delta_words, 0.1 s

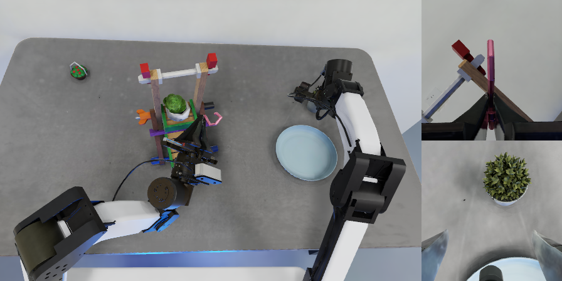R 385 737 546, 13 87 48, 91 8 -40, 80. L 21 570 361, 25 -36 90, 65 75 11, 5. Camera 842, 7 88 48, 100 -8 0

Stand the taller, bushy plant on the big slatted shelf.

R right 24 down 14 away 26 tipaway 2 ccw 4 tipright 4 close 1 L left 6 up 5 away 3 tipnear 1 ccw 2 tipright 8 close 5
